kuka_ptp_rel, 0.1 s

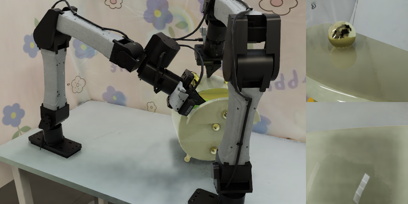R joints 34 83 92 -72 0 0, 272 -125 266, 36 25 -90, 56 -83 0, 0. L joints -82 97 76 -12 -20 76, 122 -177 229, 44 -74 -51, -29 42 -86, 0. Camera -587 -455 549, 78 49 -39, 53 -85 0

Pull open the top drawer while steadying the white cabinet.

R: PTP_REL {A1 -0.17, A2 -0.07, A3 -0.11, A4 0.15, A5 -0.20, A6 -0.10}
L: PTP_REL {A1 -0.59, A2 0.66, A3 0.81, A4 -0.29, A5 -0.47, A6 -0.35}
